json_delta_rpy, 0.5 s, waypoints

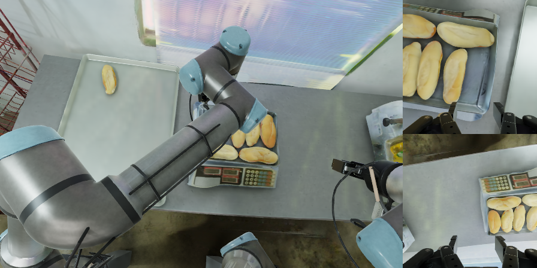R 359 -419 419, 45 -7 -89, 13 99 -1, 61. L 606 -86 239, 1 0 -100, -18 98 0, 59. Camera 165 26 972, 40 -9 -91, 6 -99 13

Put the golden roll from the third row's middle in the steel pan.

{"right": {"position": {"x": 0.1, "y": -0.1, "z": -0.1}, "grip": 0.70}, "left": {"position": {"x": 127.0, "y": 183.5, "z": -64.0}, "rotation": {"roll": -0.2, "pitch": 0.4, "yaw": 4.0}}}
